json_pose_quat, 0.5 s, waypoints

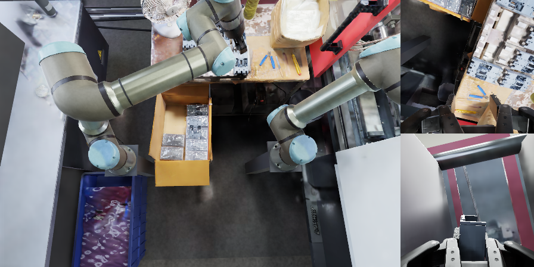R 369 -1205 383, 5 -99 13, -98 -7 -20, 30. L 410 -155 357, 11 -33 -94, 94 34 0, 55. Camera -143 21 1109, 24 -1 -97, -3 -100 0
{"right": {"position": [0.369, -1.205, 0.383], "rotation": [0.461, 0.426, -0.501, 0.596], "gripper": 0.030}, "left": {"position": [0.410, -0.155, 0.357], "rotation": [0.142, 0.566, 0.806, -0.102], "gripper": 0.055}}

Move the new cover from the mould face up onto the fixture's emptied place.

{"right": {"position": [0.367, -1.197, 0.396], "gripper": 0.000}}
